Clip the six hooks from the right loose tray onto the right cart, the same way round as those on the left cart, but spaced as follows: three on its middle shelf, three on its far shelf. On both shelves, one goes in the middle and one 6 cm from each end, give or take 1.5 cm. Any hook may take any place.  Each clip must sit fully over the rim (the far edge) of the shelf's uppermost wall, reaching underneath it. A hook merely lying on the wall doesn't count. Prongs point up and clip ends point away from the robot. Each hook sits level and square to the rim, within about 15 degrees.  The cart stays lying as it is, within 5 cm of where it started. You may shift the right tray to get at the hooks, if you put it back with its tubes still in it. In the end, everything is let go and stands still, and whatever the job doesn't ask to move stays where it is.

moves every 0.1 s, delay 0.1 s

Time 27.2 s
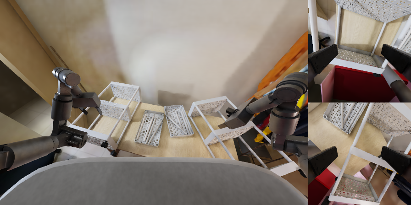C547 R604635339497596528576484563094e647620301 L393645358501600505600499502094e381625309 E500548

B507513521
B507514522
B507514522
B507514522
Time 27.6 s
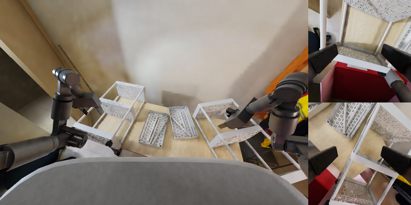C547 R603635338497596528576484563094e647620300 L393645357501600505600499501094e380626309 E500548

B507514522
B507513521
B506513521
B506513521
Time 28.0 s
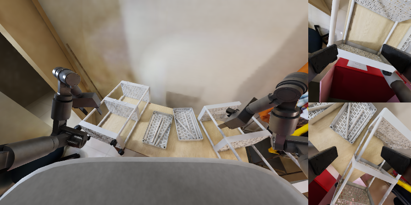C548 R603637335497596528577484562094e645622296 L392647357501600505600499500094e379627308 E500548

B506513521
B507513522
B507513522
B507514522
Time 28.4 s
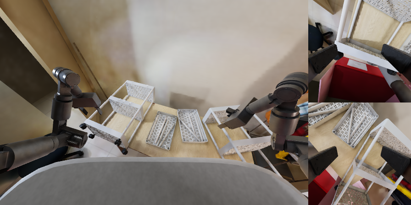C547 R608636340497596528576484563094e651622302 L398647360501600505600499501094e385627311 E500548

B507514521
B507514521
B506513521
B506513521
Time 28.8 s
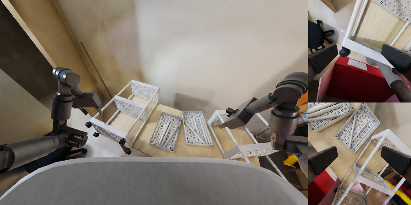C547 R601640337497596528577484562094e644626298 L390650358501600505600499500094e377631309 E500548

B506513522
B506513522
B506514522
B506514522
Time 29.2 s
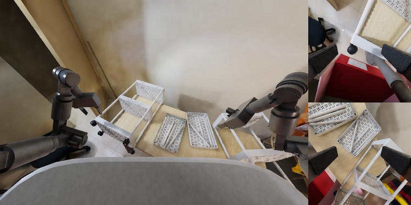C547 R603638339497596528577484562094e645624299 L392648361501600505600499500094e379629313 E500548

B506514521
B506514521
B506514521
B505514521
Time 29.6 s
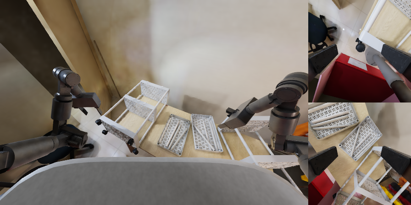C549 R606634336497596528576484563094e649619297 L395644354501600505600499502094e383625305 E500548

B505514522
B505514522
B505514522
B505514522
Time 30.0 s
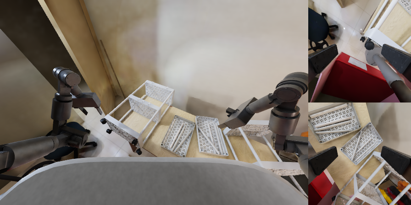C547 R603634334497596528576484563094e646620295 L392644354501600505600499501094e379625305 E500548

B505514521
B505514521
B504514521
B504514521
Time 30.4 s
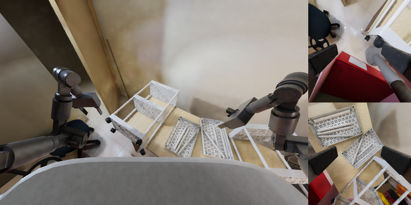C548 R605635337497596528576484563094e649620298 L395645355501600505600499501094e382625306 E500548

B504514522
B505514522
B505514521
B505515521
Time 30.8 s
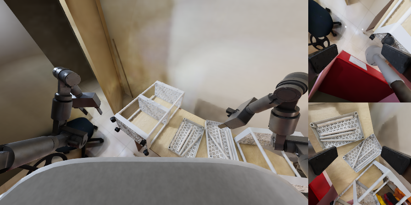C547 R604634338497596528576484563094e647619299 L393644359501600505600499501094e381625310 E500548

B505515521
B505515521
B505514522
B504510516
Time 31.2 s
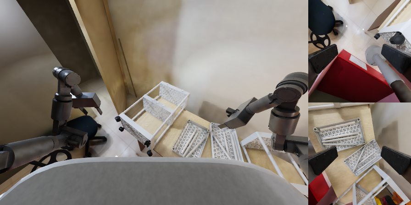C547 R605636336497596528577484562094e649621297 L395646358501600505600499500094e382626310 E500548

B502507510
B501504506
hold
hold
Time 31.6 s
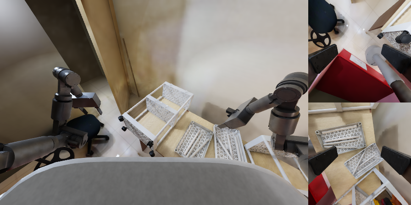C547 R607641338497596528576484563094e650626299 L396651359501600505600499500094e383632310 E500548

hold
hold
E233516
E233516
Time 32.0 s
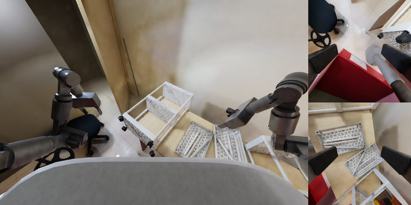C547 R607641338497596528577484562094e650626299 L396651359501600505600499500094e383632310 E488549

E277507
E349501
E419500
E479500
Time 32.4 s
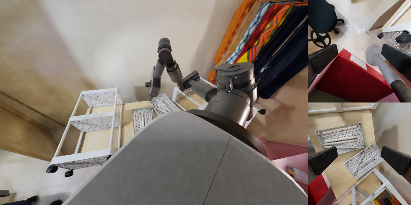C550 R493634381477596516505484599094e550619387 L336644239497600504567499574094e363624197 E450552

hold
hold
B501498504
B503494509
B505490513
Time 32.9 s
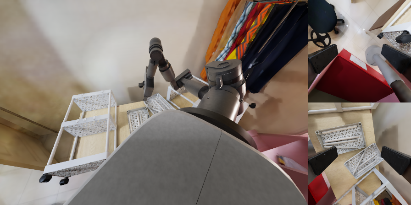C550 R481634380476596515498484599094e538619391 L336644227497600504561499579094e366624187 E447552

B505491511
B503493507
hold
hold
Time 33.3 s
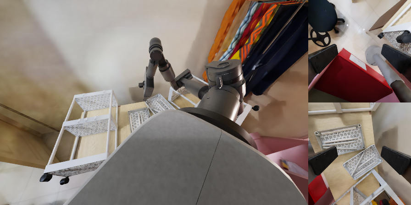C550 R482634380476596515498484599094e539619390 L336644227497600504561499579094e366624187 E447552

hold
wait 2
R501499509499503499500
R502498517498506499500
R503500530497511499495
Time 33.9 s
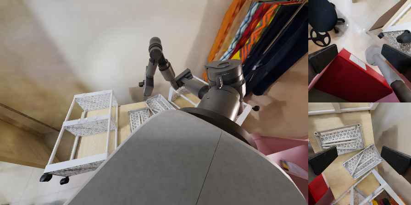C550 R491632385478597514501486599094e550616394 L346642227497600504560499580094e377623187 E447552

R504503542497515498495e521488514
R505520546496519497494e528495509
R505536548494523497494
R505551537494524496494
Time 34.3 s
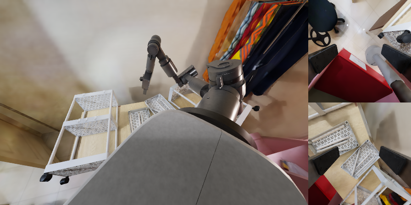C550 R492640404485598512527492596084e557616395 L346642227497600504560499580094e377623187 E447552

R504558526494523496494
R503564516494523496494
R503566511494523497494
R502565506494522497494
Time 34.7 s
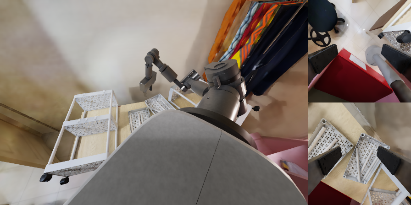C550 R493666413494599508559498581074e563623390 L346642226497600504560499580094e377623187 E447552

R502566504494523496494
R501555503495519497494
R501545502496515498494
R500531501497510499494
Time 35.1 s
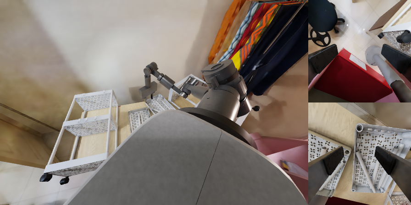C550 R494690415499600501580500560064e563630383 L346642226497600504560499580094e377623187 E447552

R500523501498506499494
R500516500499502499494
R500510500500500500494
R500506501500500500494
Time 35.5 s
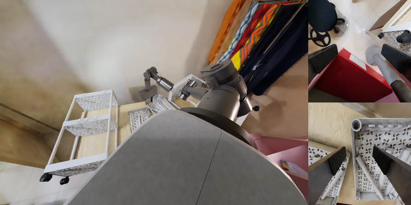C550 R494697415500600499583500556054e562632381 L346642226497600504560499580094e377623187 E447552

R500505500500500500494
R500503500500500500494
R500500501500500500494
R500500500500500500494
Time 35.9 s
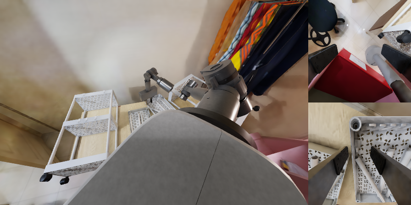C550 R494698415500600499583500555044e562632381 L346642226497600504560499580094e377623187 E447552

R500500500500500500494
R500500500500500500494
R500500500500500500494
R500501500500500500494
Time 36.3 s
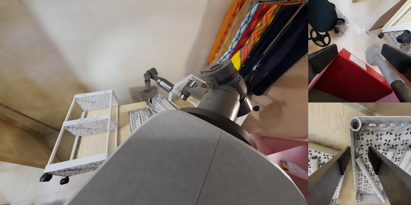C550 R494698415500600499583500555034e562632381 L346642226497600504560499580094e377623187 E447552

R500500500500500500494
R500500500500500500494
R500500500500500500494
R500500500500500500494
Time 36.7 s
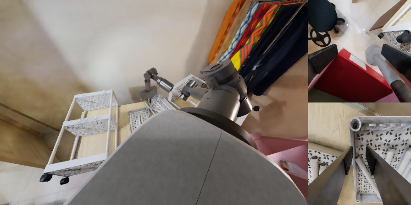C550 R494698415500600499583500555024e562632381 L346642226497600504560499580094e377623187 E447552

R500500500500500500494
R500500500500500500494
R500500500500500500494
hold
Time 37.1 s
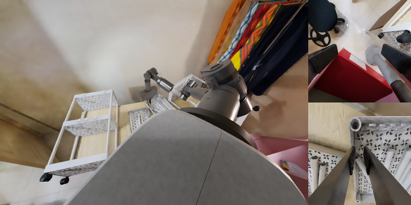C550 R494698415500600499583500555014e562632381 L346642226497600504560499580094e377623187 E447552

hold
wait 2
R496499509
R492498518
R493503514
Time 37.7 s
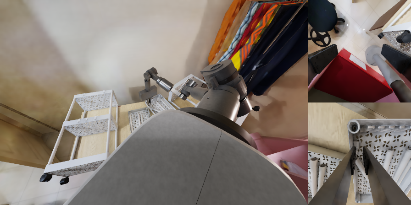C550 R493698419501600499583500555013e560632381 L346642226497600504560499580094e377623187 E447552

R496509506
R500514501
R502518499
R502514499
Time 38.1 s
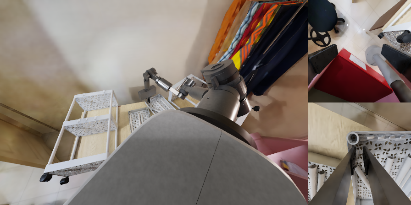C550 R492703420500600499583500555013e558631382 L346642226497600504560499580094e377623187 E447552

R501508499
R500503500
hold
hold
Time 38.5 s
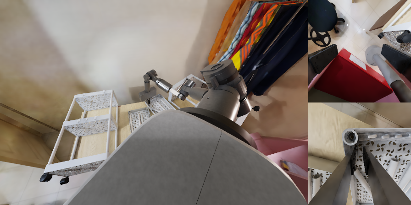C550 R493705420500600499583500555013e559632381 L346642226497600504560499580094e377623187 E447552

hold
R499501500
R499502500
R500503500
R500504500
R502500503
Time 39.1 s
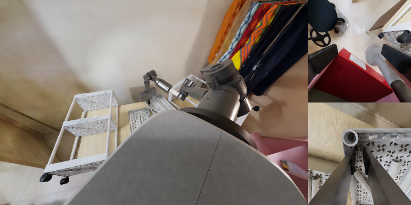C550 R492706420500600499583500555013e559632381 L346642226497600504560499580094e377623187 E447552

R504497507
R503498507
R504499507
R503500505
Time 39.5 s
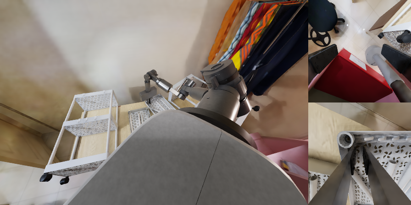C550 R494706422501600499583500556013e559631382 L346642226497600504560499580094e377623187 E447552

R502500503
R502497500
R502494498
R496494496
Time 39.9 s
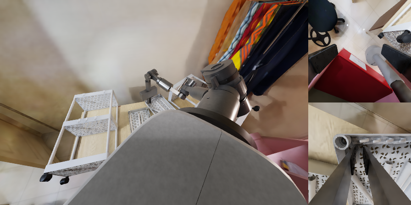C550 R495705423500600499583500556013e559631382 L346642226497600504560499580094e377623187 E447552

R490496494
R492497495
R496498497
R499499498
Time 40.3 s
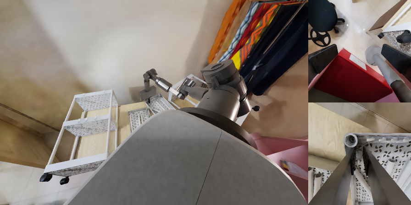C550 R492704421500600499583500556013e558631382 L346642226497600504560499580094e377623187 E447552

hold
hold
hold
R503501496
R507501492
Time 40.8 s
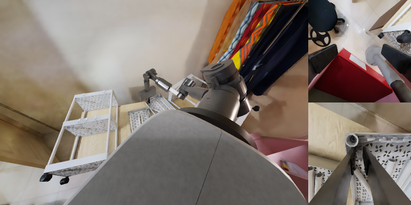C550 R492704420500600499583500556013e559632381 L346642226497600504560499580094e377623187 E447552

R508501491
R507501491
R505501493
R504500495
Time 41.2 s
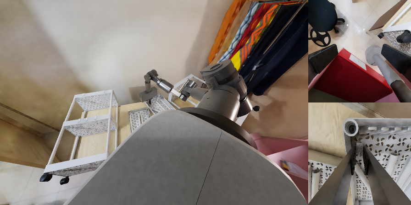C550 R495704417500600499583500556013e562633380 L346642226497600504560499580094e377623187 E447552

R503500497
R502500498
hold
hold
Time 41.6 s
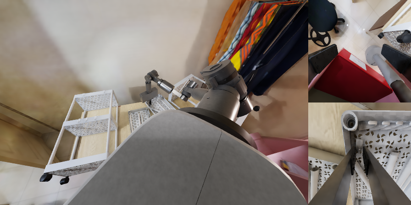C550 R496704416500600499583500556013e563633380 L346642226497600504560499580094e377623187 E447552

R500500500500500500495
R500500500500500500495
R500500500500500500495
R500500500500500500495
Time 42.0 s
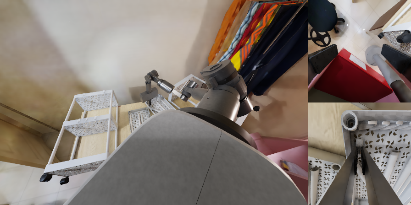C550 R496704416500600499583500556003e563633380 L346642226497600504560499580094e377623187 E447552

hold
hold
hold
R500501500500500500507
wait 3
R500493501
R501486501
R502475501
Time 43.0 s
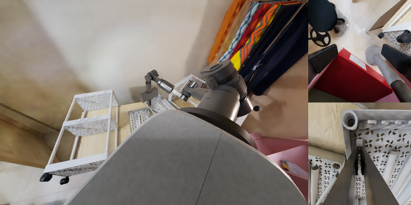C550 R496701416500600499583500556003e563632381 L346642226497600504560499580094e377623187 E447552

R503466500
R502457500
R500451501501499500500
R499442502501497501500
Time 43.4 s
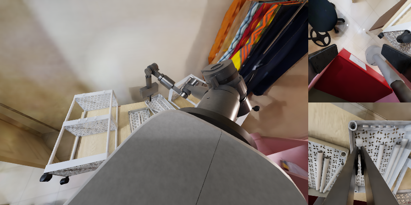C550 R497684416501600500582500557003e562628385 L346642226497600504560499580094e377623187 E447552

R500439501501497501500
R505438505501498501500
R509438509501498501500
R520443517502497502500
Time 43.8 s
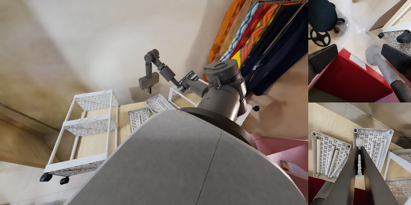C550 R499657418499600501580500559004e561619393 L346642226497600504560499580094e377623187 E447552

R529450523502497502500
R539463530501497501500
R545474535501497501500
R550485538501498500500
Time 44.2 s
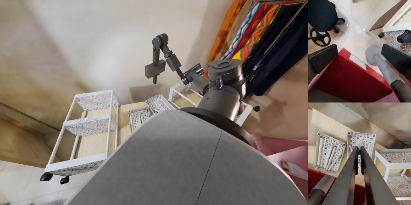C550 R514641429497600502577501564004e570609400 L346642226497600504560499580094e377623187 E447552

R550494538501498501500
R550498538501498501500
R552499539501498500500
R552499539501497501500
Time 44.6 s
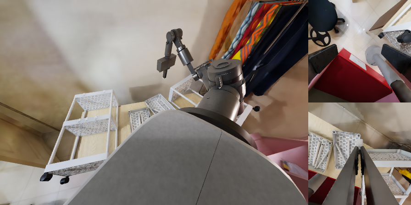C550 R536639446496600504574501567004e586602402 L346642226497600504560499580094e377623187 E447552

R552499539501498501500
R552500538501499500500
R551501537501498501500
R544508529
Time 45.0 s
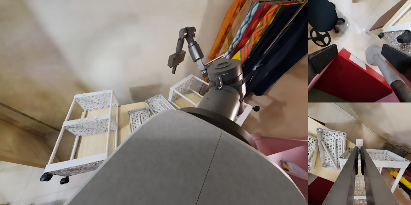C550 R557639462494600504571501570003e599597401 L346642226497600504560499580094e377623187 E447552

R538515521
R525519509e511503494
R514520501e509507493
R508516498
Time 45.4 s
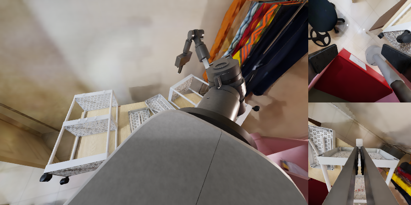C550 R569646467494600505572501569003e605595399 L346642226497600504560499580094e377623187 E447552

R504511497
R502505498
hold
hold
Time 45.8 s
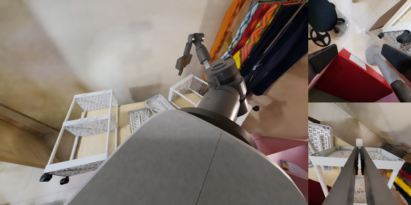C550 R570649466494600505571501570003e608597397 L346642226497600504560499580094e377623187 E447552

hold
R501506494502501499500
R502511487503503499500
R506513486
R508512490
